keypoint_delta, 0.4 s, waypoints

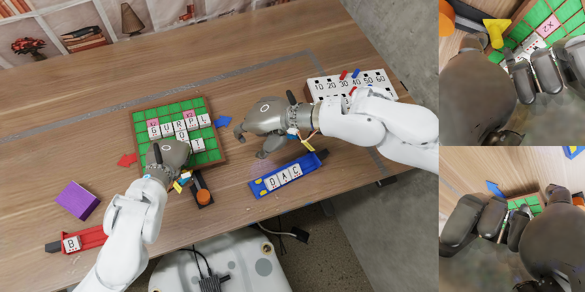R 81 652 318, 0 100 0, 66 0 -75, 40, tips -65 -139 232, -61 -188 232, -30 -138 133, -6 -138 135, 8 -150 123. L -84 719 279, 1 100 1, -24 0 97, 32, tips -65 144 220, -65 186 222, -35 150 122, -17 156 123, 5 158 114. Camera 783, 0 90 44, 100 0 0

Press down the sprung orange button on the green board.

R500500500497500503503500497t500499500i500500500 L492505498495500501499499493t500500500i500499500
